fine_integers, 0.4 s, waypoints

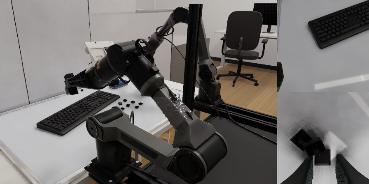R 306 -254 23, -2 -1 -100, 71 -70 0, 24. L 103 291 253, 83 -10 -55, -15 -99 -5, 100. Camera -427 667 480, 61 -70 -36, -75 -66 0
30553,-25351,2327,28906,12126,-319,2411,10272,29134,25331,27239,-2454,14764,10040

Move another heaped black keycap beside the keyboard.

30556,-25167,2294,29050,12055,-319,2386,10279,29111,25340,27227,-2455,14760,10040
